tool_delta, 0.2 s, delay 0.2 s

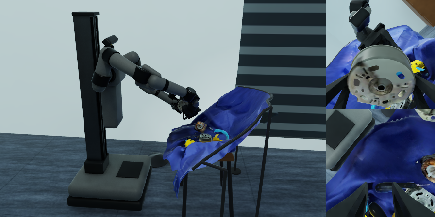R 142 680 1700, -27 85 45, 85 -1 53, 31. L 133 652 1843, 5 -18 -98, -62 77 -17, 77. Camera 830, 0 34 94, 100 0 0

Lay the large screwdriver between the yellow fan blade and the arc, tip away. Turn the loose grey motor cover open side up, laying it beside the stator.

R520498499492518515499 L501502512502506502483
